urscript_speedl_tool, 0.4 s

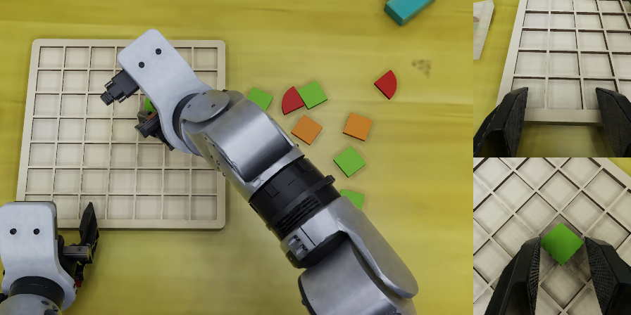R -85 679 275, -43 78 45, 73 2 68, 33. L -181 689 165, 0 55 84, 100 -1 0, 53. Camera 705, 0 95 31, 100 0 0

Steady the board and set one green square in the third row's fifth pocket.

speedl(in_tool([0.003, 0.000, 0.001, 0.00, 0.01, -0.01]), a=5) # right
rq_move(185) # right
speedl(in_tool([0.001, 0.000, 0.001, 0.00, 0.00, 0.00]), a=5) # left
rq_move(92) # left
